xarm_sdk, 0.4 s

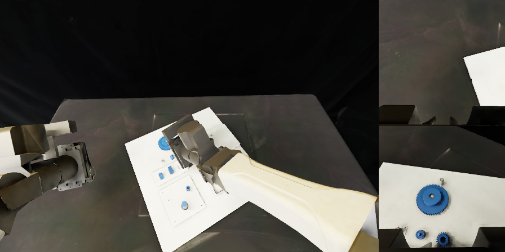R 407 37 25, 60 42 -68, 57 -82 0, 30. L 329 300 113, 57 9 -82, 15 -99 0, 21. Camera 173 26 553, 56 -3 -83, -7 -100 -1
right.set_servo_cartesian([407.3, 36.9, 25.4, -179.8, -46.8, 34.9])
right.set_gripper_position(345)
left.set_servo_cartesian([329.1, 299.6, 112.6, -179.7, -35.3, 8.5])
left.set_gripper_position(246)

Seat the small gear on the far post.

right.set_servo_cartesian([416.3, 43.2, 30.4, -179.9, -49.7, 34.9])
right.set_gripper_position(346)
left.set_servo_cartesian([329.1, 299.6, 112.6, -179.7, -35.2, 8.5])
left.set_gripper_position(251)
